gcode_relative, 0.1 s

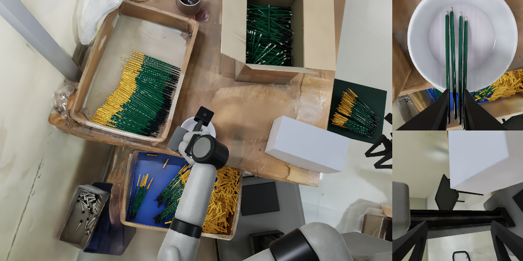R 213 -182 113, -26 85 -45, 48 -29 -83, 69. L 331 354 81, 6 -5 -100, -59 -81 0, 16. Camera 242 398 940, 15 -8 -98, -14 -99 6

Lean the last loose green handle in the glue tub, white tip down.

T1 G91 G1 X0.0 Y0.0 Z0.0 A0.0 B0.0 C0.0 S69.8
T2 G91 G1 X9.8 Y-1.7 Z16.5 A0.2 B0.1 C0.0 S16.2
